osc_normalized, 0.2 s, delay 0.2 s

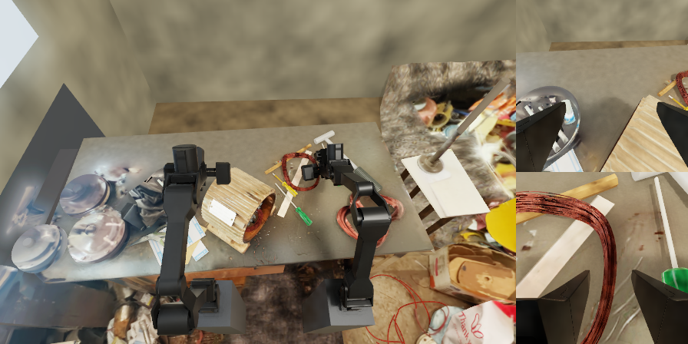R 504 -191 27, 61 15 -78, 19 -98 -4, 39. L 349 231 290, 77 0 -64, -1 -100 -1, 86. Camera -119 45 990, 54 2 -84, -1 -100 -3

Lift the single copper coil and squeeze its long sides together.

[0.010, 0.004, -0.014, 0.003, 0.003, 0.007, 1.00, 0.000, 0.000, 0.000, 0.000, 0.000, 0.000, -1.00]
